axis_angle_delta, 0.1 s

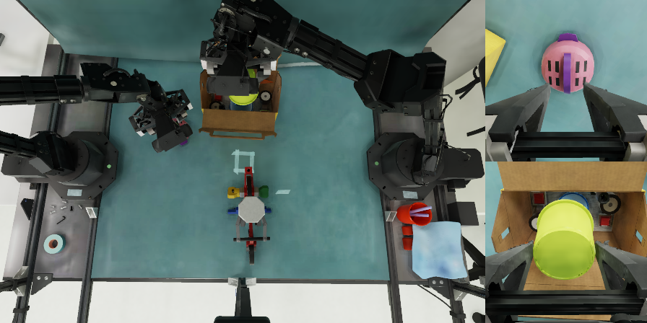R 169 2 235, -3 -6 -100, 5 100 -6, 64. L 109 201 91, 1 -3 -100, -50 86 -3, 35. Camera -152 -1 784, 21 0 -98, 0 -100 0

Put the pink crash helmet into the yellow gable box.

right position: 1.0 0.2 0.3; rotation: 0.87 -0.05 -0.49 1.2; gripper: 2.4
left position: 0.3 0.3 -0.4; rotation: 0.76 -0.06 -0.65 0.6; gripper: 3.4
